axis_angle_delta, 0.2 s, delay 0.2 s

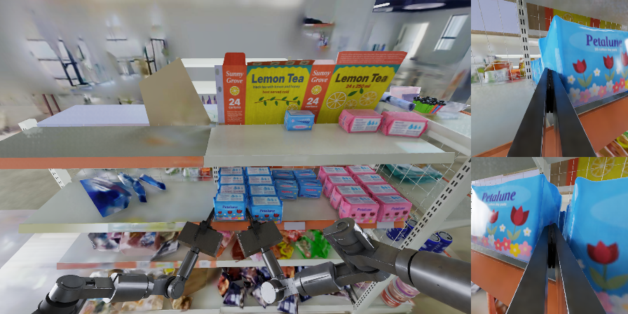R 645 -50 49, 92 36 17, 36 -93 7, 0. L 647 98 49, 92 -34 18, -34 -94 -6, 0. Base. Head 0 33. Camera 55 0 733, 84 0 -55, 0 -100 0

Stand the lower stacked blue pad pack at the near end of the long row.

right position: -0.2 -0.2 -0.1; rotation: 0.16 0.48 0.86 0.4
left position: -0.2 0.4 -0.1; rotation: -0.03 0.13 -0.99 0.5
base: 0.0 0.0 0.0
head: 0.0 -0.1
